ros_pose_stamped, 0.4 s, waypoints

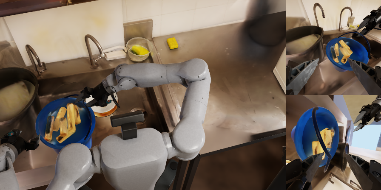R 371 166 318, -4 86 -50, -6 50 87, 58. L 252 394 331, 74 -34 -59, -40 -92 2, 83. Camera -489 75 1566, 56 -13 -82, -22 -98 0
right_pose: {position: {x: 0.3708, y: 0.1662, z: 0.3179}, orientation: {x: 0.036, y: -0.866, z: -0.500, w: 0.003}}
right_gripper: {position: 0.0578}
left_pose: {position: {x: 0.2517, y: 0.3938, z: 0.3314}, orientation: {x: 0.873, y: -0.178, z: 0.443, w: 0.102}}
left_gripper: {position: 0.0826}

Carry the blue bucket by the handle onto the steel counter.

right_pose: {position: {x: 0.3633, y: 0.1872, z: 0.3255}, orientation: {x: 0.048, y: -0.849, z: -0.526, w: -0.004}}
right_gripper: {position: 0.0261}
